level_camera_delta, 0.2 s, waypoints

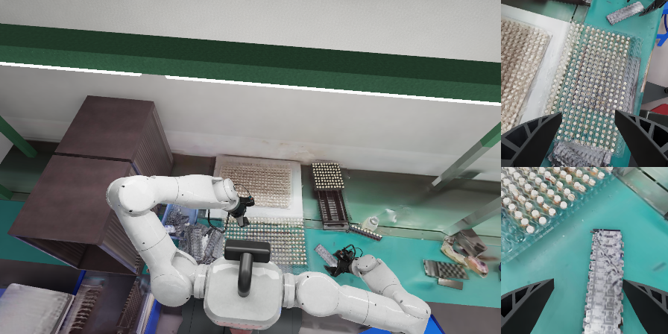R 435 1400 367, -38 85 36, 68 0 73, 73. L 12 1134 482, 36 93 5, 23 -3 -97, 66. Camera 1457, 2 84 54, 100 -3 0

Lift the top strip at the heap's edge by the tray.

R456465522502487500501 L500500500500500500501
